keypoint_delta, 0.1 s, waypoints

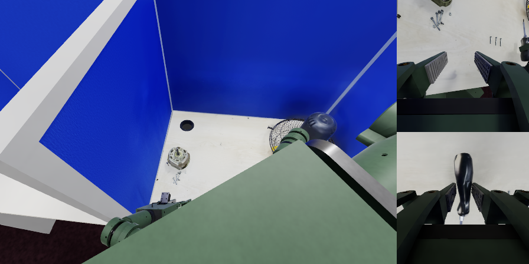R 278 787 227, -3 98 -21, -99 0 15, 32. L -60 748 193, 35 85 40, 94 -34 -9, 56. Base. Head -30 55. Camera 828, 0 82 57, 100 -1 0

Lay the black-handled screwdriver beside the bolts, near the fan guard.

R495503503483500503516500497 L501500499494502502502498502 B500500500 E504499
